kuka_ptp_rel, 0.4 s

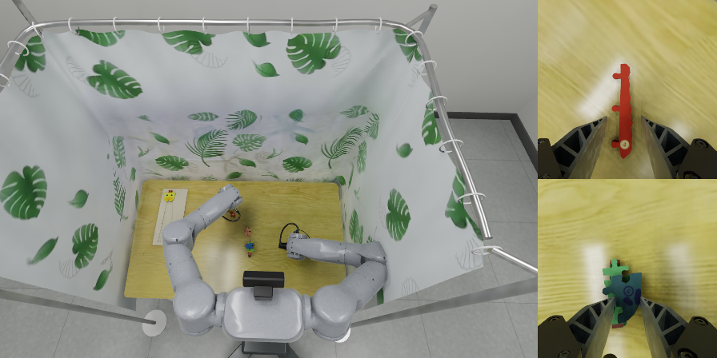R joints -26 -41 -14 -117 132 1 -68, 320 -126 40, 24 -3 -97, -12 -99 0, 23. L joints 23 -61 4 -63 -151 6 65, 521 201 27, 18 16 -97, 66 -75 0, 35. Camera -84 -14 1407, 50 1 -87, 3 -100 0

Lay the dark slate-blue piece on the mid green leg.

R: PTP_REL {A1 -0.25, A2 -1.14, A3 -0.04, A4 0.57, A5 -0.03, A6 -0.56, A7 -0.26}
R: GRIP(15.7)
L: PTP_REL {A1 0.64, A2 -0.89, A3 0.19, A4 1.07, A5 0.25, A6 -0.10, A7 -0.73}
L: GRIP(34.4)
